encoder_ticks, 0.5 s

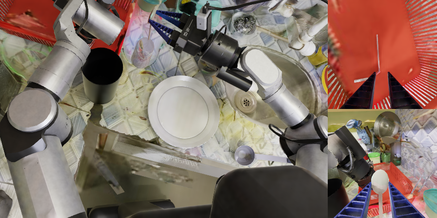R joints -61 -48 46 -83 39 -20 20, 566 29 243, 49 87 -1, 87 -49 -7, 35. L joints -81 38 -58 -48 62 65 2, 633 195 59, 48 6 -87, 74 -57 37, 26. Camera 153 196 842, 24 -27 -93, -8 -96 26
1355,1499,2576,1099,2492,1823,2275,35,1121,2481,1387,1498,2753,2793,2073,26

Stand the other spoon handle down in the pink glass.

1533,1645,2454,1218,2540,1703,2079,28,1121,2481,1387,1498,2753,2793,2073,26
